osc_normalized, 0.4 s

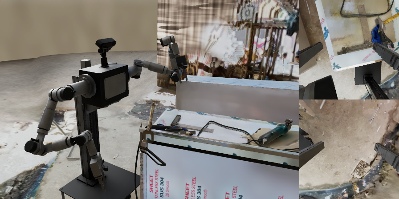R 405 -402 -145, 33 1 -95, 62 -76 21, 92. L 486 391 295, 34 -3 -94, 0 -100 3, 92. Base. Camera 1288 -1289 819, -51 79 -34, 84 55 0

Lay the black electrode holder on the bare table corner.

[0.000, 0.000, 0.000, 0.000, 0.000, 0.000, -1.00, 0.000, 0.000, 0.000, 0.000, 0.000, 0.000, -1.00, 0.113, -0.053, -0.031]
